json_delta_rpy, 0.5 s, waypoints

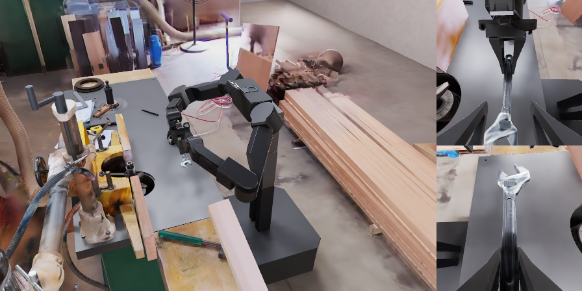R 470 -25 132, 0 75 -66, 100 -3 -4, 19. L 466 71 199, 2 -80 -60, -100 -1 -1, 51. Base. Camera 827 1561 1249, -27 -78 -56, -94 33 0

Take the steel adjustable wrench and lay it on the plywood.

{"right": {"position": {"x": -3.6, "y": 14.0, "z": 2.0}, "rotation": {"roll": 0.0, "pitch": -0.1, "yaw": 1.1}, "grip": 0.00}, "left": {"position": {"x": -0.2, "y": -12.6, "z": -6.0}, "rotation": {"roll": -0.6, "pitch": 0.1, "yaw": -1.2}, "grip": 0.52}}
